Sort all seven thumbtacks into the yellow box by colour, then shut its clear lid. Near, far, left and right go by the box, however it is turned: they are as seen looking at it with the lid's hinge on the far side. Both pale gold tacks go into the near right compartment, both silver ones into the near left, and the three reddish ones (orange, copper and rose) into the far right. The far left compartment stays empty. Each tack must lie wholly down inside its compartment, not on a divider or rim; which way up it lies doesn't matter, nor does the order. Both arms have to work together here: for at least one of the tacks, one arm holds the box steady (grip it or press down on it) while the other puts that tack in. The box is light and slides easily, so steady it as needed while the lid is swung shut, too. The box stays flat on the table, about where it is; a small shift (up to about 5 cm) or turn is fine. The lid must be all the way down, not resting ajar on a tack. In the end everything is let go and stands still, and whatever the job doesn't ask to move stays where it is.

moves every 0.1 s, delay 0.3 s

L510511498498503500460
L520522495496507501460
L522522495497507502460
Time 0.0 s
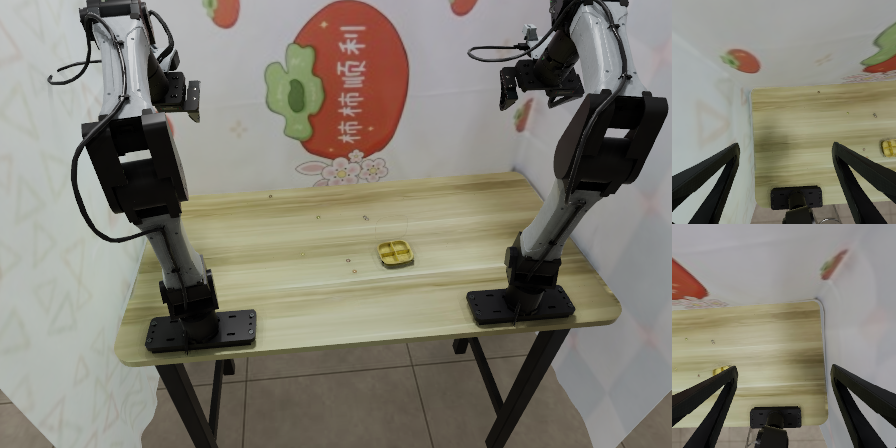C541 R593604462496589546600500509098 L417603448498588548600499506098

L523520493498507502468
L524520493498506503479
L526524492497507503494
L525526493497507503500
L525527493497507503500
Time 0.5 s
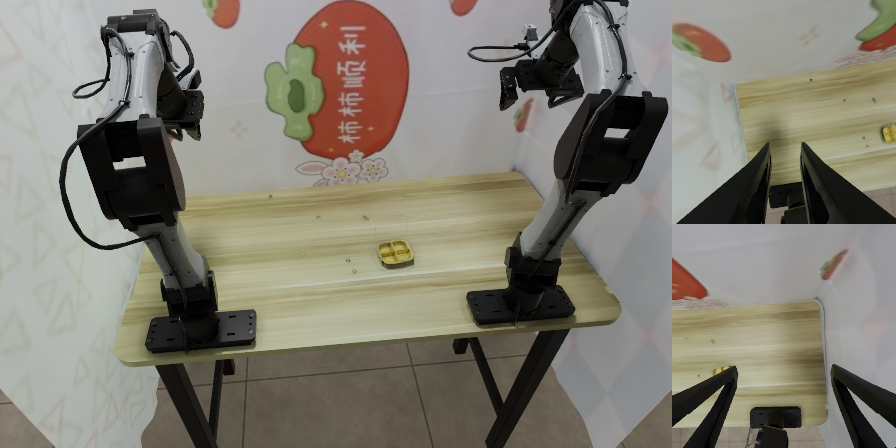C541 R593604462496589546600500509098 L426612446503591542600499495030

L525527493497506503500
L525527493497506503500
L525527493497506503500
L525527493497506502500
L525527493497506502500
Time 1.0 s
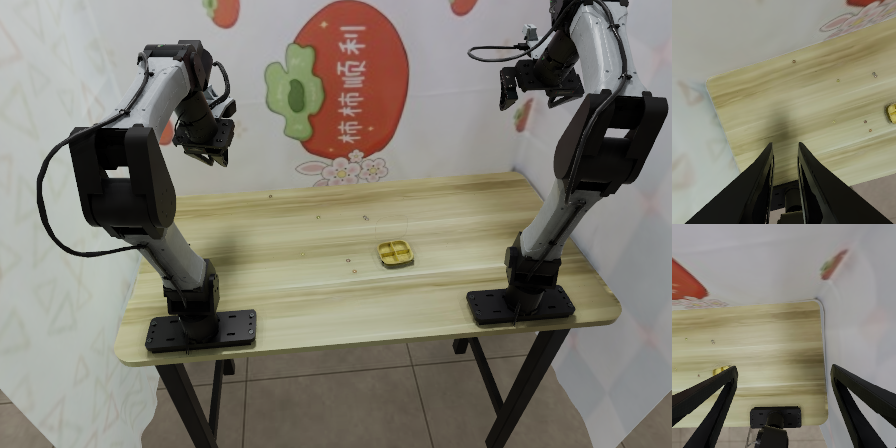C541 R593604462496589546600500509098 L438626443507594534598500480027

L525527493496506502500
L526528494496507502500
L526530495495507503500
L526532494495507503500
L526531494495506503500
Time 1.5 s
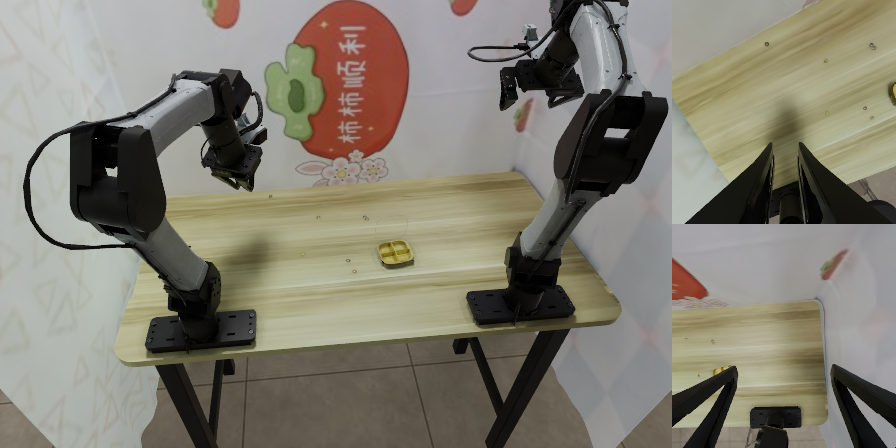C541 R593604462496589546600500509098 L450638439509596526595500467027

L526531494495506503500
L526531494495507502500
L526532493495507502500
L526532493495507502500
L526531493495507502500
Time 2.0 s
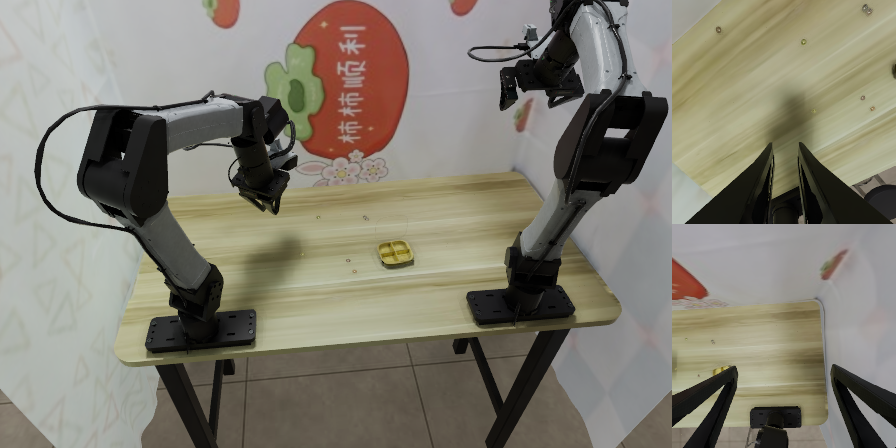C541 R593604462496589546600500509098 L462651436509598517589500455027

L523528493495506502500
L518521494496505501500
L514518496498502500500
L512516497
L511515496
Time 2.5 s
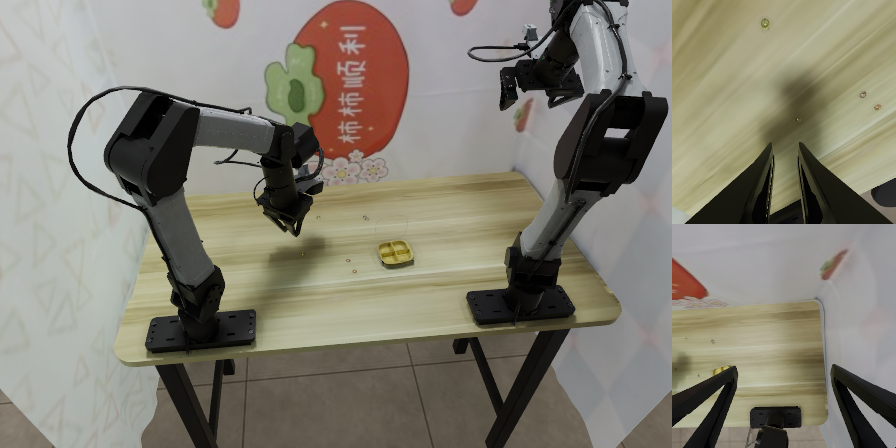C541 R593604462496589546600500509098 L472664434507599510583499444027

L509513496
L507511497
L506510498
L505508498
L504508499498500501500
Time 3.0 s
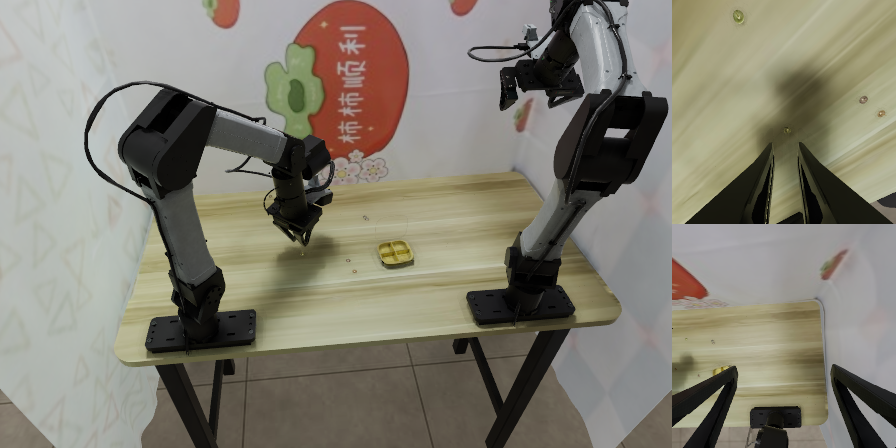C541 R593604462496589546600500509098 L477670433507599509582499443027

L503509499497500502500
L503509500
L504504502
L505500503
L505499503
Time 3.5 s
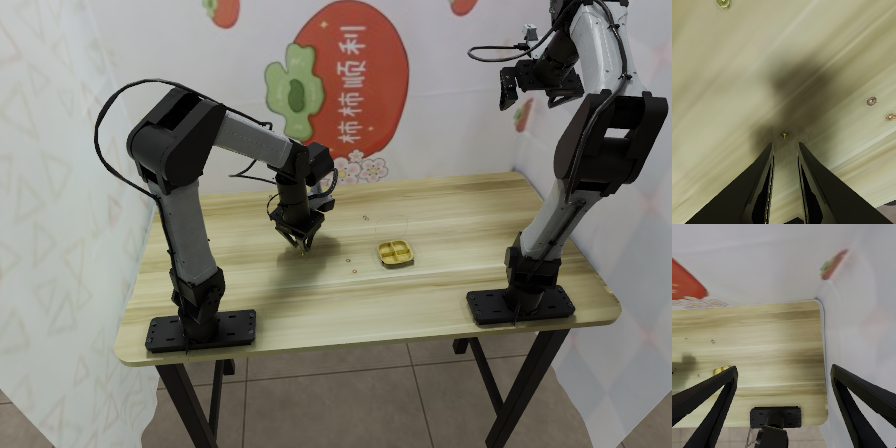C541 R593604462496589546600500509098 L477673432505600506582499443027

L505499503
L505499503
L505499503
L504499503
L503498503
L503497503
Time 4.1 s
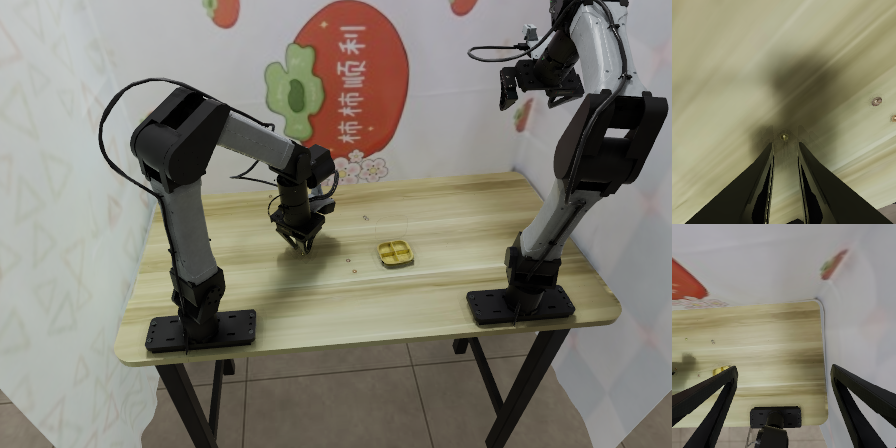C541 R593604462496589546600500509098 L477674431505600505582499443027

L503497503
L502498502
L501499501
hold
hold
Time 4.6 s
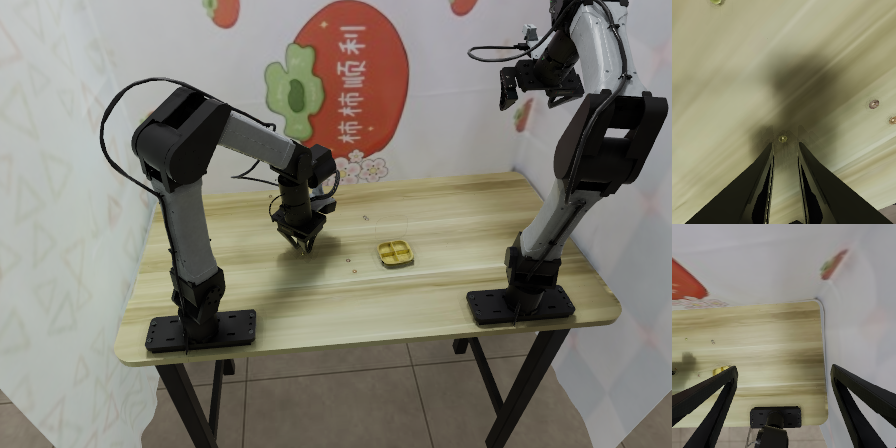C541 R593604462496589546600500509098 L478674432505600506582499443027

L501503504499499501500
L501505507498498502500
L500505505
L498503502
L497501500
L497501500
L497501500
